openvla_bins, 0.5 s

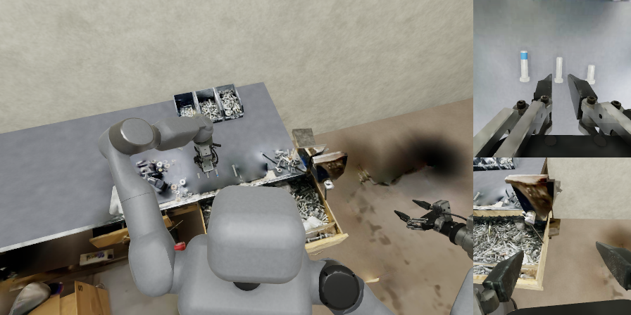R 601 174 1021, -38 -30 87, 89 -38 26, 88. L -137 65 1313, 0 59 81, -96 24 -17, 20. Camera 1181, 2 -52 -85

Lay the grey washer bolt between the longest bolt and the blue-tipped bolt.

128 128 128 128 128 128 255 96 90 125 129 109 99 88
